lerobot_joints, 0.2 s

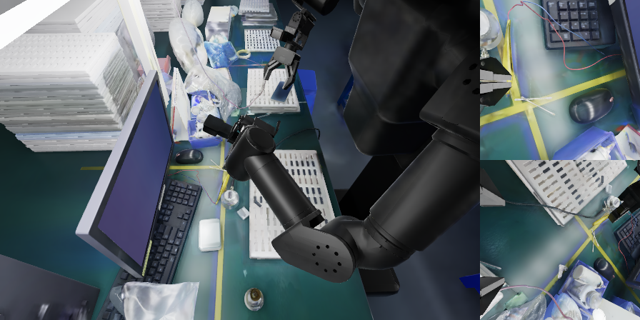R joints -72 -129 106 -155 -50 29 16, 188 -308 203, 38 37 -85, 71 -71 0, 81. L joints -31 22 -57 -105 100 48 78, 368 -18 84, 39 -13 -91, -31 -95 0, 3. Camera 334 431 681, -1 -62 -78, -100 3 -1
{"right_j1.pos": -72.2, "right_j2.pos": -129.2, "right_j3.pos": 106.2, "right_j4.pos": -154.8, "right_j5.pos": -50.1, "right_j6.pos": 29.3, "right_j7.pos": 15.7, "right_grip.pos": 76, "left_j1.pos": -31.4, "left_j2.pos": 22.4, "left_j3.pos": -57.3, "left_j4.pos": -104.8, "left_j5.pos": 99.8, "left_j6.pos": 48.5, "left_j7.pos": 78.3, "left_grip.pos": 2}

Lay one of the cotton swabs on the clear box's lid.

{"right_j1.pos": -72.2, "right_j2.pos": -129.2, "right_j3.pos": 106.2, "right_j4.pos": -154.8, "right_j5.pos": -50.1, "right_j6.pos": 29.3, "right_j7.pos": 15.7, "right_grip.pos": 76, "left_j1.pos": -31.5, "left_j2.pos": 23.5, "left_j3.pos": -57.0, "left_j4.pos": -106.2, "left_j5.pos": 100.5, "left_j6.pos": 48.4, "left_j7.pos": 78.7, "left_grip.pos": 0}
